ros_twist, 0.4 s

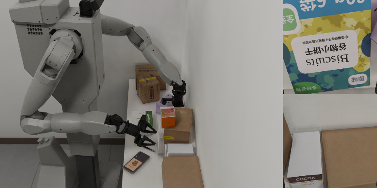R 443 -256 273, 93 -1 -36, -1 -100 -1, 89. L 566 217 86, -2 4 -100, -12 99 4, 89. Camera 505 -1542 1421, -8 82 -56, 100 10 0

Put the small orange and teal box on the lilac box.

right_twist: {linear: {x: 0.000, y: 0.000, z: 0.000}, angular: {x: 0.00, y: 0.00, z: 0.00}}
right_gripper: {position: 0.089}
left_twist: {linear: {x: 0.001, y: 0.003, z: -0.052}, angular: {x: 0.00, y: -0.01, z: 0.00}}
left_gripper: {position: 0.090}
